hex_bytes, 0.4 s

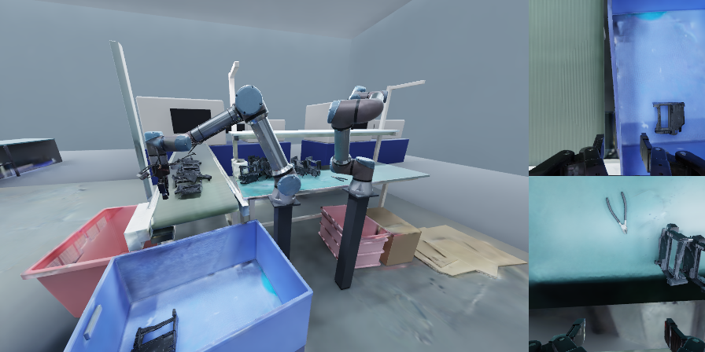R 644 46 1463, -12 88 46, -98 -2 -21, 88. L -512 362 799, 0 100 0, 37 0 -93, 44. Camera 473, 0 30 95, 100 0 0

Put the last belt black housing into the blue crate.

80080080080080080000094F22C7F58087F186E7ED
